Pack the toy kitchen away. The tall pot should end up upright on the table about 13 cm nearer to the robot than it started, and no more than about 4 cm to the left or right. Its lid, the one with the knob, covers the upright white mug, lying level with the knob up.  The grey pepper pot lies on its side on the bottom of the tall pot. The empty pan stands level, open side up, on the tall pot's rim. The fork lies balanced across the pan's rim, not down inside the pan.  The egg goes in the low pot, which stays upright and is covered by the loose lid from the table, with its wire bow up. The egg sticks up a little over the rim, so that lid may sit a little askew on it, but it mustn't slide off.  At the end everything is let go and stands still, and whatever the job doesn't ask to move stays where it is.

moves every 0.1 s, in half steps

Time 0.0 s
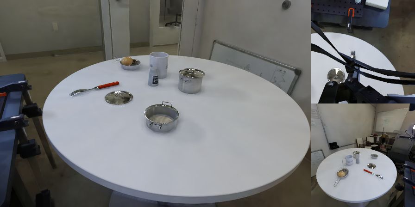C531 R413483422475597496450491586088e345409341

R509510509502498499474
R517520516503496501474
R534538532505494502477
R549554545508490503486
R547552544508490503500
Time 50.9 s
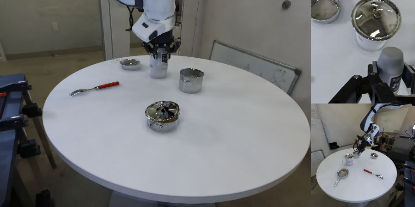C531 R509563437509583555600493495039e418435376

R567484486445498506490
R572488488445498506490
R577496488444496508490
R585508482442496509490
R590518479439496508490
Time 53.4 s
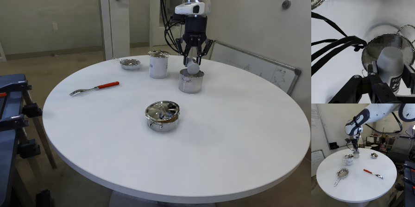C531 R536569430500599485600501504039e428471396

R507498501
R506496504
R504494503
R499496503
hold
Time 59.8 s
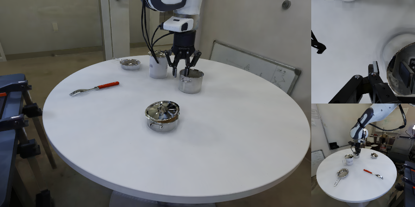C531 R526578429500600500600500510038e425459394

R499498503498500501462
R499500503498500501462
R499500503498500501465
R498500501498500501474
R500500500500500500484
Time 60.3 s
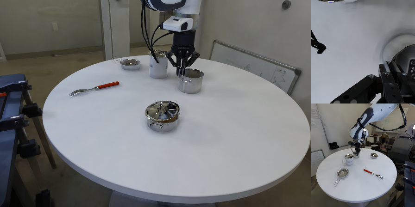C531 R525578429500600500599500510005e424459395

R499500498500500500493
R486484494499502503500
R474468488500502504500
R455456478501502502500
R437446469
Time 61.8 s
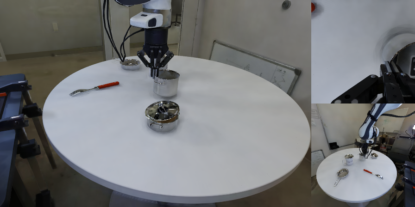C531 R500575416499600498600501508003e411437391

R469500491
R473498496
R479494502
R485494505
R488498508
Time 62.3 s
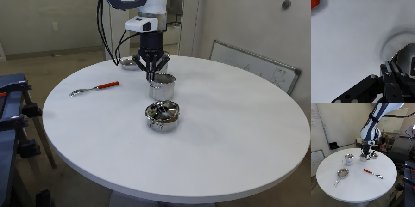C531 R497577413499600498600501508003e411436391

R491502509
R494502510
R495500512
R494498510
R494498510
R494498510
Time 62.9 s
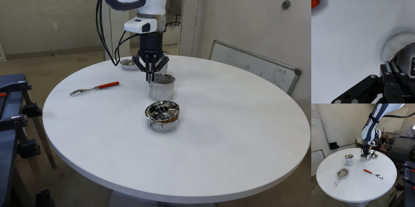C531 R497578413500600498600500509003e410436391

R494498510
R495498507
R496498504
R496496502
R497496499
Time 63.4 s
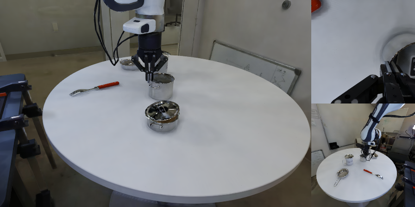C531 R496578415501600500600499510003e410436391

R499496498
hold
hold
hold
hold
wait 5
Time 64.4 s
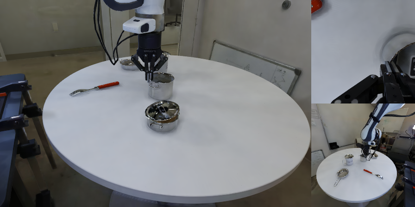C531 R496578415501600500600499510003e410436390

R500500500498500501525
R500500500498500501525
R500500500498500501523
R500502500499500503514
R491482496499500503506
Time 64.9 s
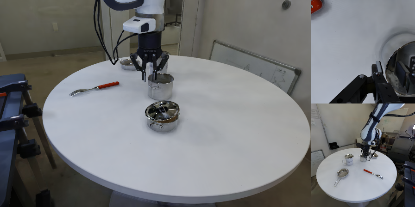C531 R496577415501600500600499510028e410435390

R481460494500500504500
R475434508500490504500
R468414521499480503500
R463424548498472501526
R462444566496470502526
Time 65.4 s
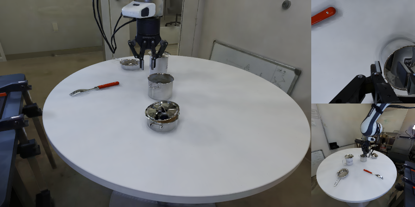C531 R493566420499600502598500518036e406430388

R461468578496468502523
R472488561496476500514
R475504562496476500505
R475512566495474498500
R474516578493472499500
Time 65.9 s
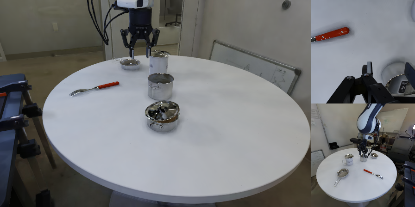C531 R486563433499600502594501533054e402428389

R484516562493478499500
R481516565495478498500
R480514566495478498500
R473512576495474498500
R480512562495480498500
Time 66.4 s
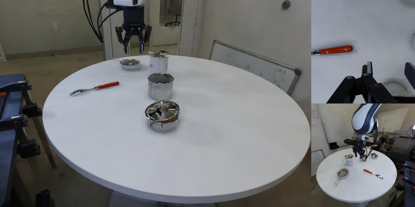C531 R480563446499600502589500545054e399429393

R478512567495478498500
R477512570495476498500
R471510580495474498500
R480512562495480498500
R480512566496478500500
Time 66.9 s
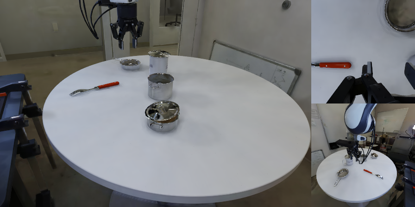C531 R473562459499600502583499556054e397430396

R480514571496476500500
R476514581495474498500
R482516567495480498500
R480516571495478498500
R477518574495476498500
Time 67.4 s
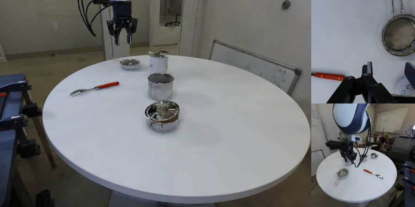C531 R466561471499600502575499566054e396432399

R475516584495474498500
R483516569495480498500
R482528572495478498500
R481538573495476498500
R476548581495474498500
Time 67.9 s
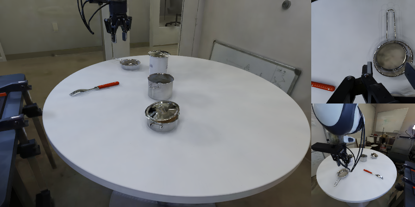C531 R460562484499600502565499576054e395436404

R485544564495480498500
R492564551496486497500
R499582538496488497500
R501594533496490497500
R505586531498490496500
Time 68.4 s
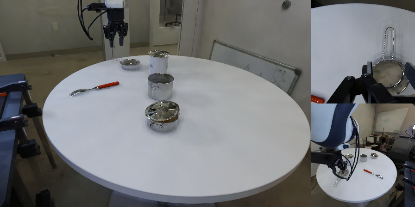C531 R456571490498600500560501580054e396443409

R509580527498494496500
R512570523500494496500
R513562521500496496500
R512556519
R511550517
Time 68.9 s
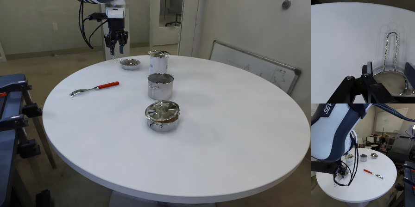C531 R456580492498600499558502581054e397449413

R511546517
R510542515
R510542515
R507542514
R507540514
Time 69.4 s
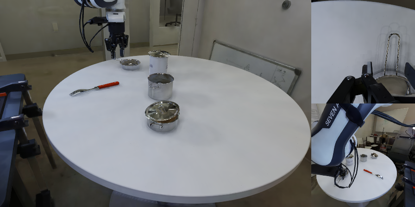C531 R456584492499600499558502581054e398452414

R507534514
R507528514
R507524514
R507522514
R508520512
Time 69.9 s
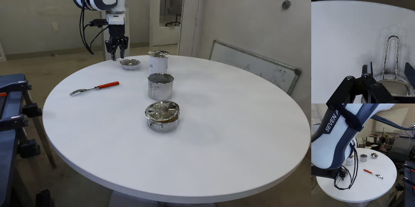C531 R457586493499600499558501582054e398454415

R506516508
R504508504
hold
hold
R499494498
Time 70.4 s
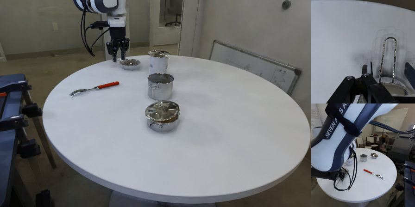C531 R458588494500600500558500582054e399456416

R498496496
R497496495
R497498495
R497498495
R497498495
R497498495
R497496495
R496498496500500500460
R496498496500500500460
R496498496500500500460
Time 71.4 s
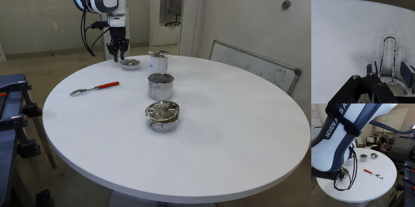C531 R458588494500600500557500582037e399456416

R498498496500500500460
R498496496500500500468
R499496498500500500477
R494476487498498501481
R487456479499496503481
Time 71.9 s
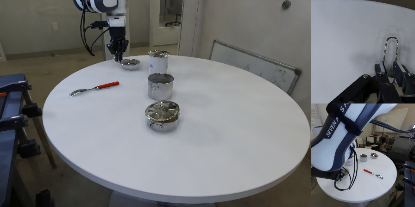C531 R457587493500600499557501582020e399454415

R492430462500490500481
R495412446500484500490
R500418424502482499490
R501430410502482499490
R503446400502484499490
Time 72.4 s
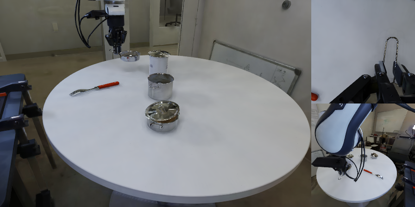C531 R458575484500600500549500587020e397442408

R500468424502488499490
R500478424502488499490
R501482421502488499490
R503482413500486500490
R510480405500486500490
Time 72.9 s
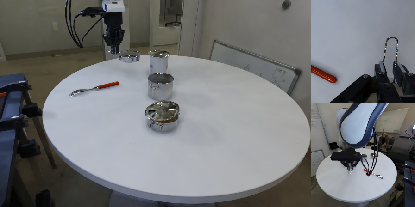C531 R458571468500600500541500591020e396433399

R514476403502486499490
R518476402502486499490
R521476404502486499490
R524476405502484499490
R529474407501484497490
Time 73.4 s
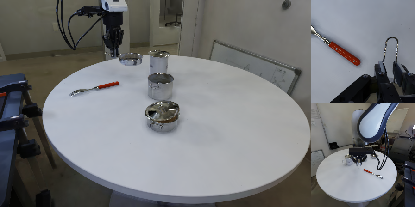C531 R461568450499600499532501595020e397426390

R524480436501490497490
R529480438501490497490
R537478436501488497490
R545478426501486497490
R543482438501490497490
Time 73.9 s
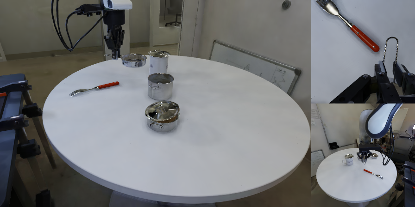C531 R465565436499600499524501597020e397422383

R552480438501490497490
R560480441501490497490
R570478435501488497490
R560482450501490497490
R569486454502490499490
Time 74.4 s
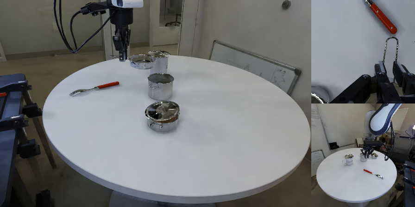C531 R473562425500600500517500599020e398420378

R576492460500490500490
R584494462500490500490
R578496472500492500490
R567514482498494501490
R555530493
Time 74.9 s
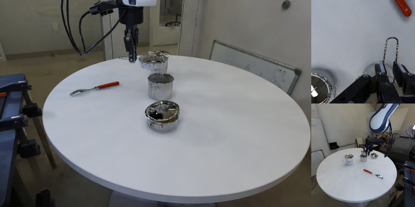C531 R482561417501600501510499599020e401421375

R547540499
R546542502499498503490
R547538503
R546532506
R541530511
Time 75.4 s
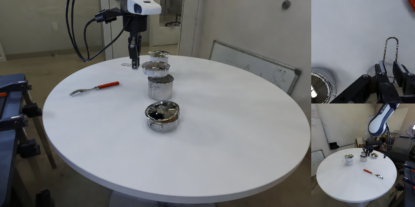C531 R484566415500600499508501600020e405424377

R537528515
R535530516
R533528517
R532524515
R534518514
